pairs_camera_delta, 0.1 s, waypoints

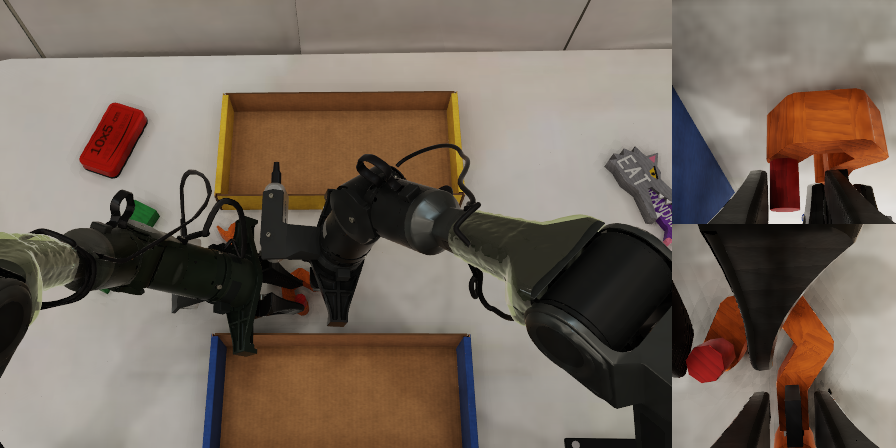R -18 64 860, -23 39 89, -2 -92 40, 18. L -57 88 847, 69 27 67, -4 -91 40, 25. Camera 857, -2 -40 -92

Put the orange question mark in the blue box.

R: position x=-1 y=+2 z=+1 rotation rx=+0.1 ry=-0.8 rz=+0.4 grip=+1 | L: position x=+1 y=+0 z=+3 rotation rx=+0.2 ry=-0.4 rz=+0.6 grip=+1
